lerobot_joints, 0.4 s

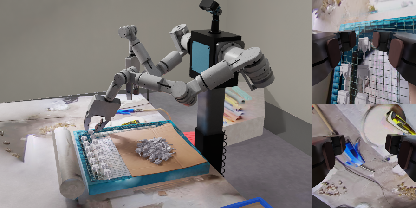R joints 154 -108 -63 -99 121 -142 -11, 364 -435 163, 3 0 -100, 65 76 2, 101. L joints -145 -112 147 -45 -40 57 40, 703 -159 86, 29 -53 -79, -94 -1 -33, 49. Camera 983 1742 928, -32 -88 -34, -94 34 0
{"right_j1.pos": 154.0, "right_j2.pos": -108.3, "right_j3.pos": -63.4, "right_j4.pos": -98.8, "right_j5.pos": 121.0, "right_j6.pos": -141.8, "right_j7.pos": -10.6, "right_grip.pos": 100, "left_j1.pos": -144.7, "left_j2.pos": -111.9, "left_j3.pos": 147.1, "left_j4.pos": -44.8, "left_j5.pos": -40.1, "left_j6.pos": 56.6, "left_j7.pos": 40.4, "left_grip.pos": 48}

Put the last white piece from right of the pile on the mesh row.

{"right_j1.pos": 154.2, "right_j2.pos": -108.5, "right_j3.pos": -63.5, "right_j4.pos": -98.3, "right_j5.pos": 121.0, "right_j6.pos": -141.7, "right_j7.pos": -10.1, "right_grip.pos": 100, "left_j1.pos": -146.6, "left_j2.pos": -111.6, "left_j3.pos": 146.6, "left_j4.pos": -47.0, "left_j5.pos": -40.6, "left_j6.pos": 59.5, "left_j7.pos": 39.1, "left_grip.pos": 49}
